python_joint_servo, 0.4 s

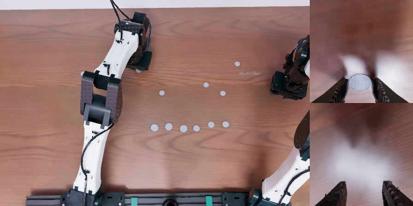R joints -18 118 86 -60 0 0, 358 -370 55, -2 0 -100, -31 -95 0, 38. L joints -16 150 131 -70 1 -1, 489 122 13, 2 -1 -100, -24 -97 0, 21. Camera 30 25 906, 33 4 -94, 0 -100 -4
right.servo_j([-0.307, 2.051, 1.505, -1.048, 0.005, 0.002])
right.gripper.move(0.038)
left.servo_j([-0.276, 2.618, 2.287, -1.213, 0.022, -0.012])
left.gripper.move(0.021)

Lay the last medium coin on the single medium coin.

left.servo_j([-0.288, 2.524, 2.288, -1.227, 0.025, -0.005])
left.gripper.move(0.010)
